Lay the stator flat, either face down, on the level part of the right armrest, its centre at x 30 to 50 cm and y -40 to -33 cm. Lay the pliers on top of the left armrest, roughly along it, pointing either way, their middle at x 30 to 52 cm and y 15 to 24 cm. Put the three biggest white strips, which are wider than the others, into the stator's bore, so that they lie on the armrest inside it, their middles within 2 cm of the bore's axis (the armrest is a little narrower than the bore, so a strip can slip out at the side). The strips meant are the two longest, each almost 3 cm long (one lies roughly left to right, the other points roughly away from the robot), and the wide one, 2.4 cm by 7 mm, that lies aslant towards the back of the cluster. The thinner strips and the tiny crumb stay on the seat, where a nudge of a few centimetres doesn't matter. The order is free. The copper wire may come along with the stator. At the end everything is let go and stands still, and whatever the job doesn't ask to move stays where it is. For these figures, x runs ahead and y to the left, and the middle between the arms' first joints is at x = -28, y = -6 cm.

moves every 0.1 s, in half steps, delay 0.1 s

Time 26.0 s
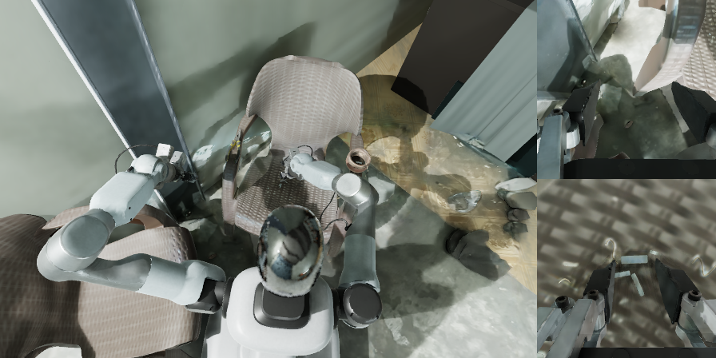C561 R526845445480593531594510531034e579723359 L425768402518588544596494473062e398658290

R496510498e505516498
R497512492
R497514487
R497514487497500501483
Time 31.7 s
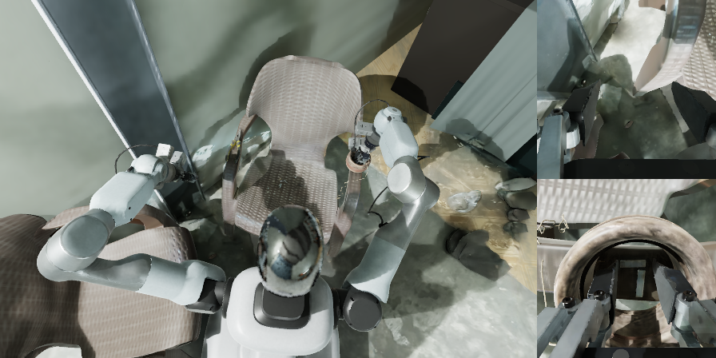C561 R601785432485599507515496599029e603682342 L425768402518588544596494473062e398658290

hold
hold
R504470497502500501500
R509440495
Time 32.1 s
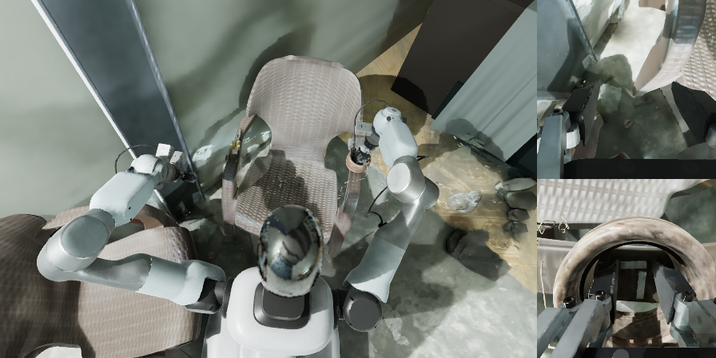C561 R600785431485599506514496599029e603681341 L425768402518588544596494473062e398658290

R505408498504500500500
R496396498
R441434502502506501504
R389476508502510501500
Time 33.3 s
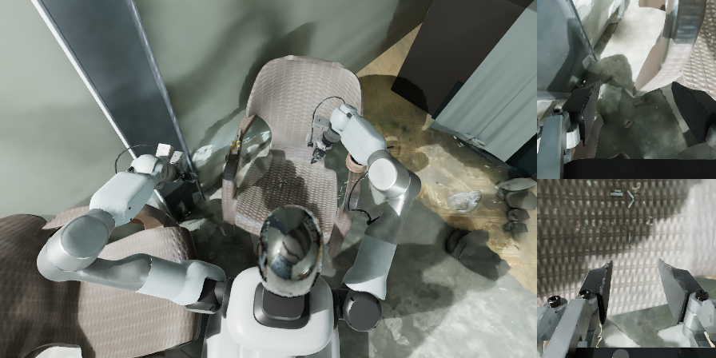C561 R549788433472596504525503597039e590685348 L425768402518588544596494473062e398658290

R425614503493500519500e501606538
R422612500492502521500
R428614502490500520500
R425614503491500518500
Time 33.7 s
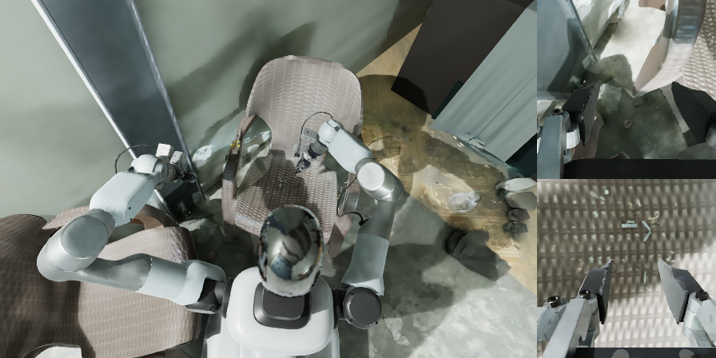C561 R534811433460591498523512596039e587705355 L425768402518588544596494473062e398658290

R444612506496502513500e466618519
R462606506497502510500e469612509
R479582506497502505500
R491562505
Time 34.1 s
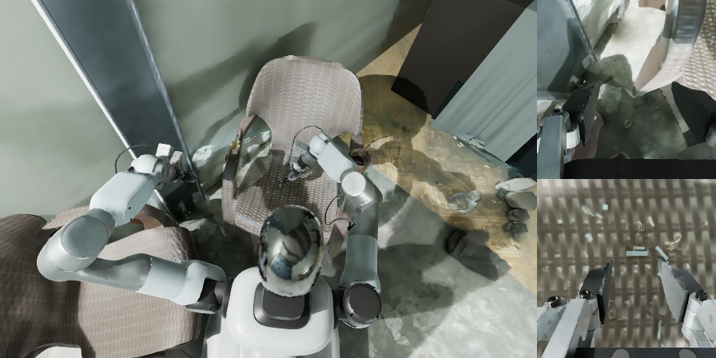C561 R524833433453588495523518596039e581724359 L425768402518588544596494473062e398658290

R498530508
R502510505
hold
hold
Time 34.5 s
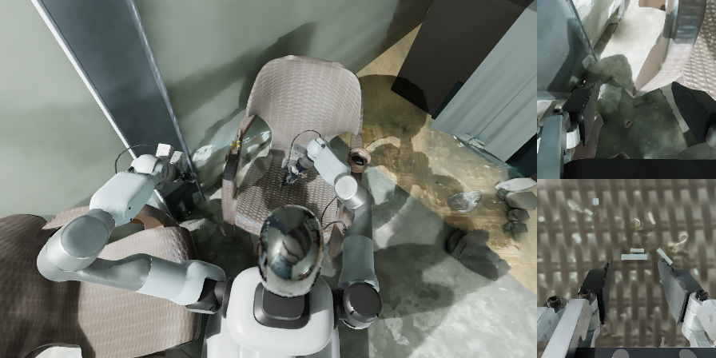C561 R524836434453588495523517596039e577730359 L425768402518588544596494473062e398658290

hold
R497514501
R491528500501500503500
R491534496
R494532495
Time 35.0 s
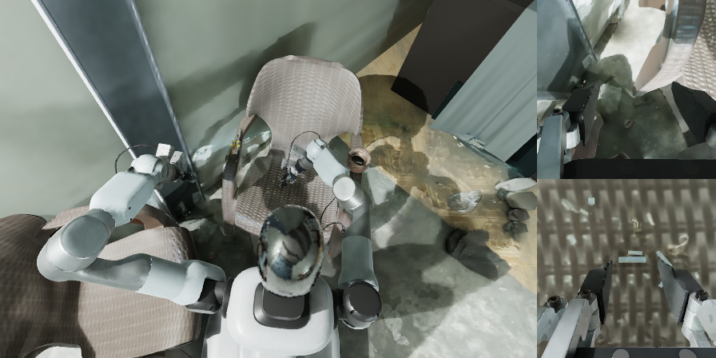C561 R523841434453588495523517596039e576733359 L425768402518588544596494473062e398658290

R498520499
R500514500
R501510498
R500510496
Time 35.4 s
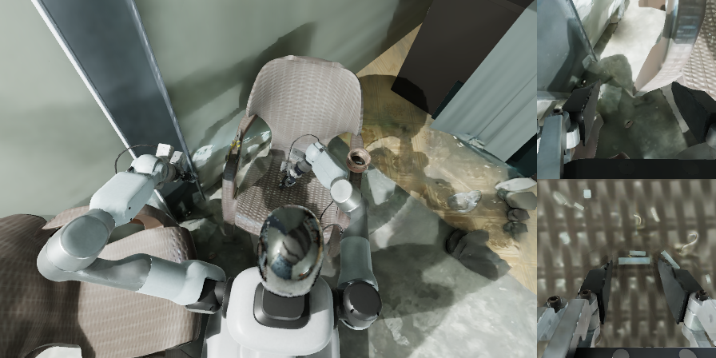C561 R522843434452588496523517596040e575735358 L425768402518588544596494473062e398658290

R499510493
R499514488
R501512489500498500481
R501512489498498499481
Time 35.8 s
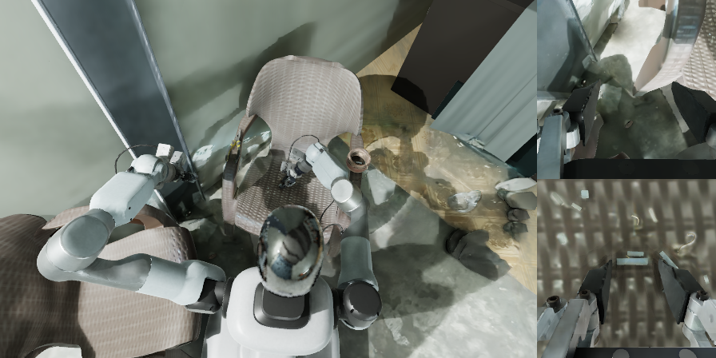C561 R522843434452587497523516596037e576735358 L425768402518588544596494473062e398658290

R500512491498500499485
R502512492499500497494
R502512492
R503512490e506512496
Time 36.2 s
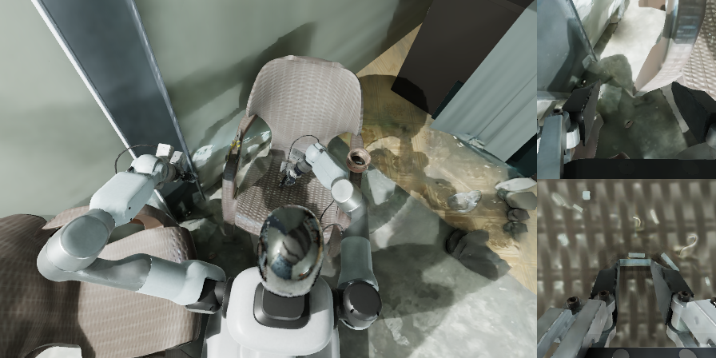C561 R522843434452588497523516596026e576735358 L425768402518588544596494473062e398658290

R503512490e506512496
R501504494497502501506
R503500499
R504486502
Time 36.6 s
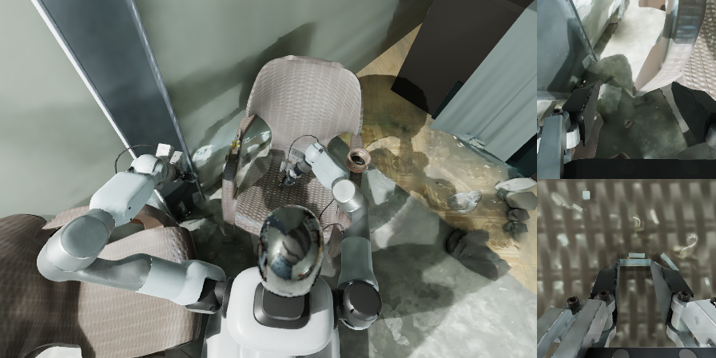C561 R522843434452588496523516596026e577735358 L425768402518588544596494473062e398658290

R506474505
R507458508
R511452510
R508468506
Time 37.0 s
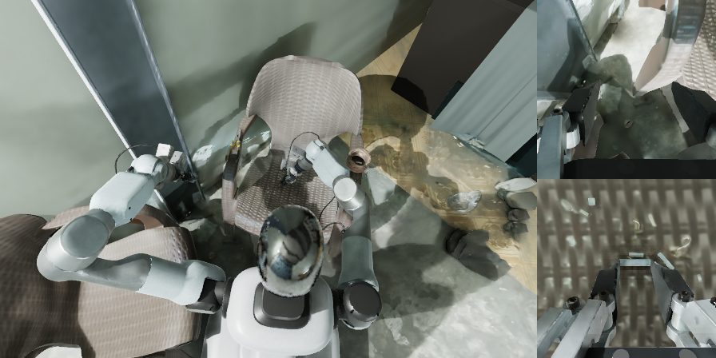C561 R523838434453588496523517596026e577733358 L425768402518588544596494473062e398658290

R502488501
R502500496
hold
hold
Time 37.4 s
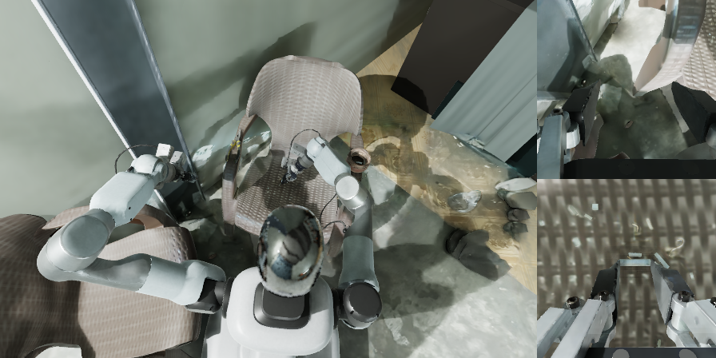C561 R523835435453588496522516596026e578730359 L425768402518588544596494473062e398658290

hold
hold
hold
hold
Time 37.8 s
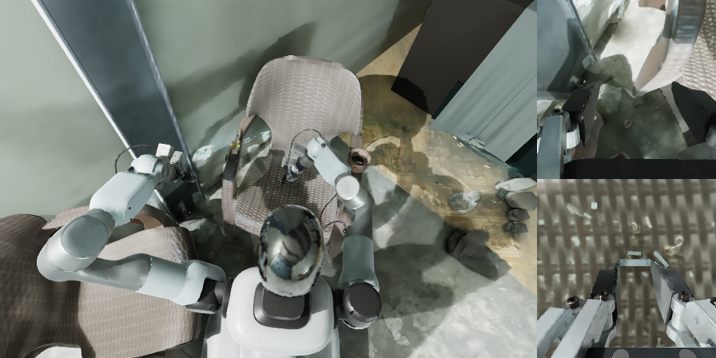C561 R524835435453588496523517596026e580728358 L425768402518588544596494473062e398658290

hold
R512476499502500496500
R526452497503500495500
R543416499505498489500
R555400498507498486500
R557386497507498486500
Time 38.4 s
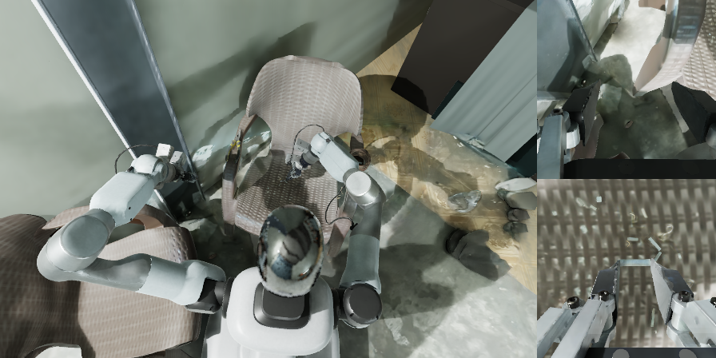C561 R531821435459591499524512596026e587716357 L425768402518588544596494473062e398658290

R559384493507498486500e554410471
R562380492508500484500e547414467
R556376494507500486500
R558380495507498486500
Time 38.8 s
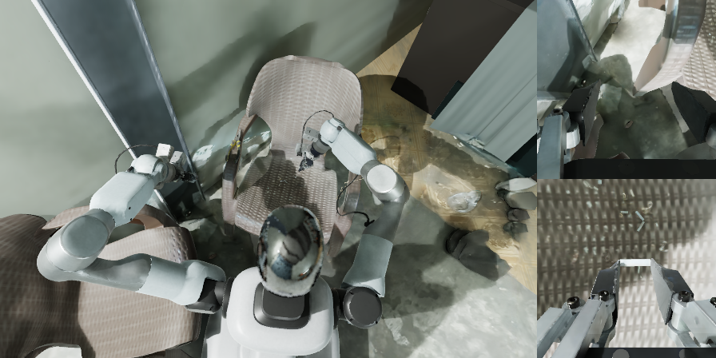C561 R543800434468595503525506597026e596700352 L425768402518588544596494473062e398658290

R568384498508498484500
R582392496506498483500
R589396497506498483500
R606418497506496483500
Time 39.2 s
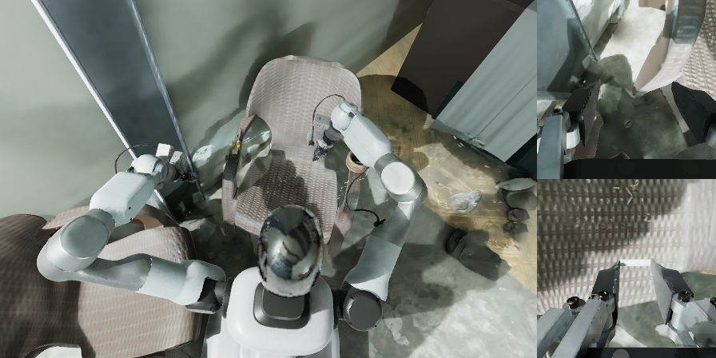C561 R560775433480598507524498597026e600684343 L425768402518588544596494473062e398658290

R618434496503494484500
R630464495501494485500
R635480497500494487500
R634494495499494488500
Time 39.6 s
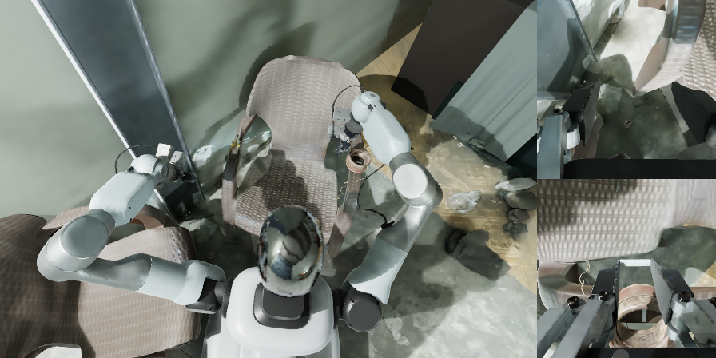C561 R584766431490599507518495598026e604678338 L425768402518588544596494473062e398658290

R631500496499494488500e517500488
R588532498500496491500e510506498
R548558501
R514570498497498496500
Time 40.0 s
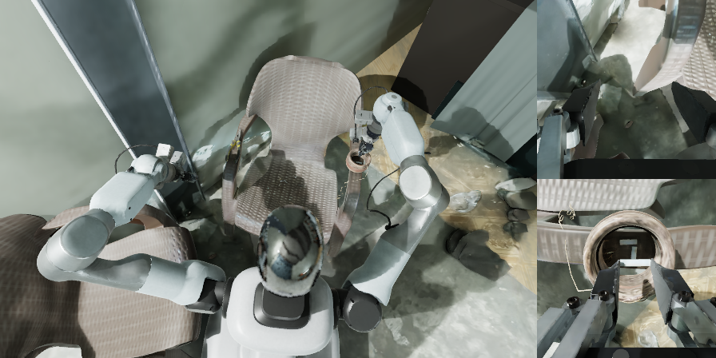C561 R602771432496600508515493599026e607680337 L425768402518588544596494473062e398658290

R506568496495500496500
R502554501495500496500
R499548502496498494500
R499526502
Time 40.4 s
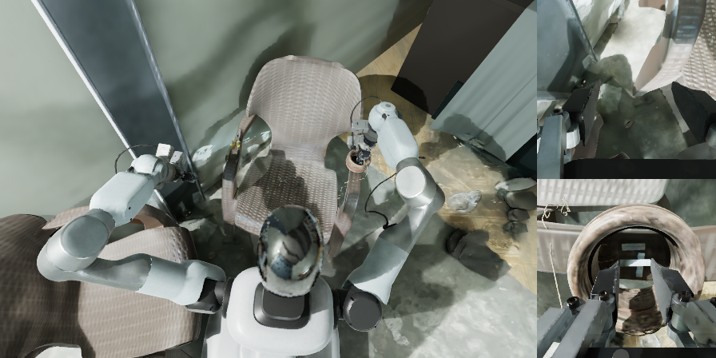C561 R603782431498600505514495599026e607684340 L425768402518588544596494473062e398658290

R500508500
hold
hold
R502500501500500500514
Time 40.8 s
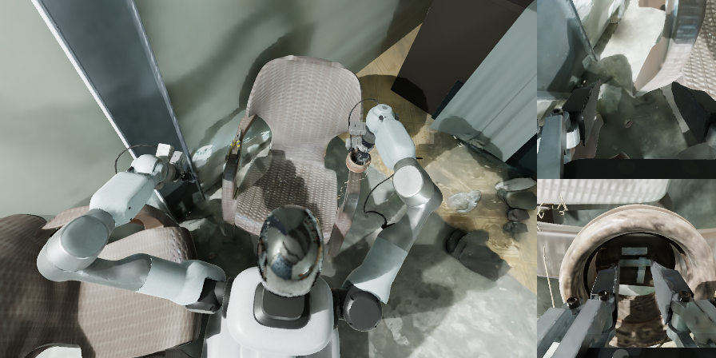C561 R603784431499600504514496599026e607685341 L425768402518588544596494473062e398658290

R502500501500500500506
hold
hold
hold
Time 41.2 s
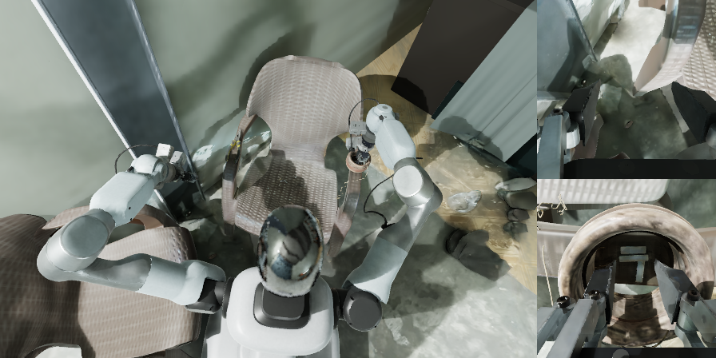C561 R603783431499600505514496599033e607685341 L425768402518588544596494473062e398658290

hold
R498480499501500503500
R499458497503500504500
R500432500505500504500
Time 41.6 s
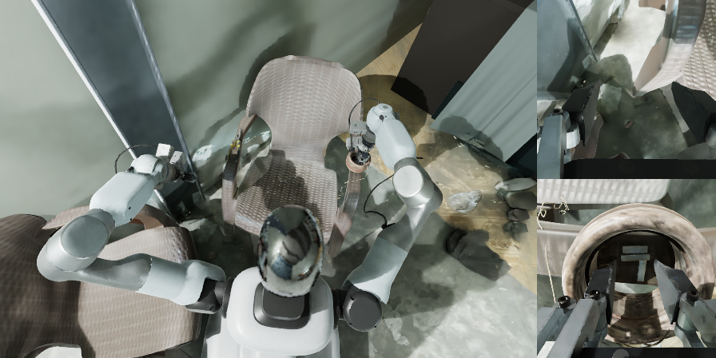C561 R603780431498600505514495599033e607683339 L425768402518588544596494473062e398658290

R501420498505500504500
R504422500506500510500
R513424502509500513500
R520440501509500513505
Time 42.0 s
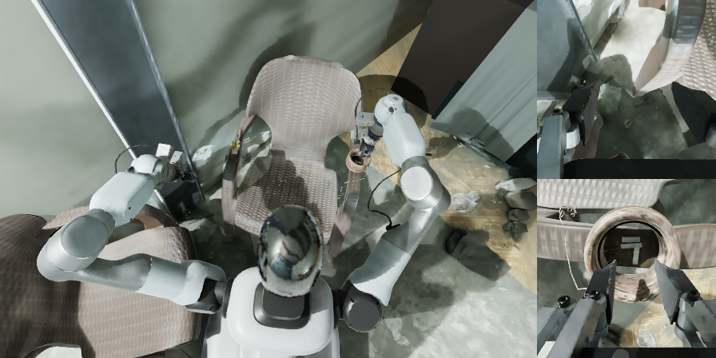C561 R604766430492599508514493599033e609679335 L425768402518588544596494473062e398658290

R516454499508500515505e516484477
R507476499505500509500e505490489
R512492499
hold
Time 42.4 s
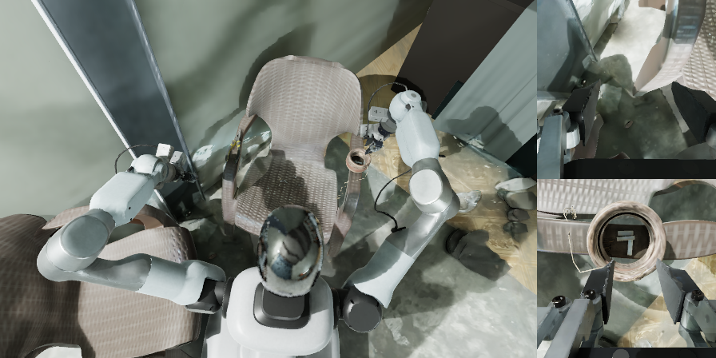C561 R606760430487598512514490599037e612676332 L425768402518588544596494473062e398658290

hold
hold
hold
hold
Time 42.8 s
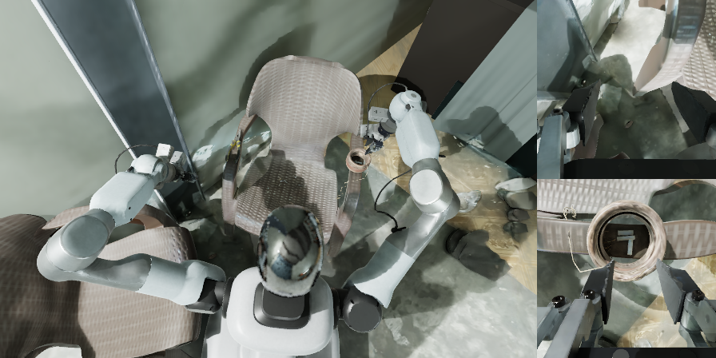C561 R606760430486598512514490599037e612676332 L425768402518588544596494473062e398658290

hold
hold
hold
hold
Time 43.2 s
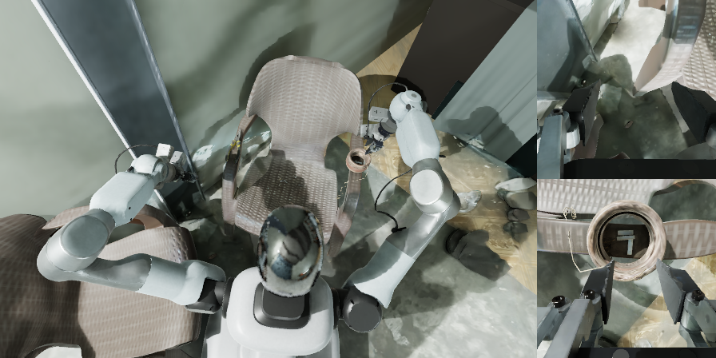C561 R606760430486598512514490599037e612676332 L425768402518588544596494473062e398658290

hold
hold
hold
hold
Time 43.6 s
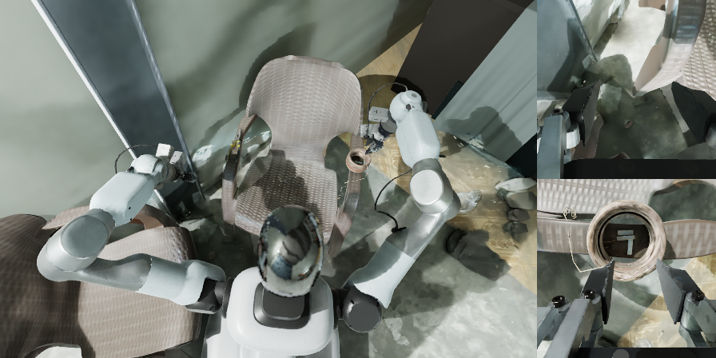C561 R606760430486598512514490599037e612676332 L425768402518588544596494473062e398658290

done
